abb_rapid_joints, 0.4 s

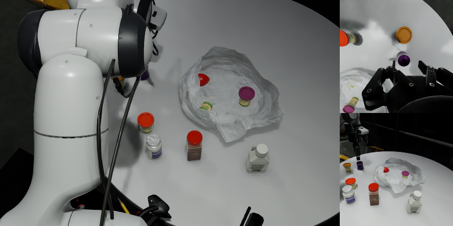R joints 27 44 -3 -93 3 137 56, 627 285 97, -1 3 -100, 57 82 2, 69. Camera -90 -233 1101, 48 27 -83, 48 -87 0
MoveAbsJ [26.8,43.8,-3.3,-92.8,3.2,137.3,56.1], vmax, fine, tool0;
g_MoveTo 68.9;

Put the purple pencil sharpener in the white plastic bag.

MoveAbsJ [27.0,44.4,-3.7,-92.0,1.3,136.6,56.9], vmax, fine, tool0;
g_MoveTo 68.7;
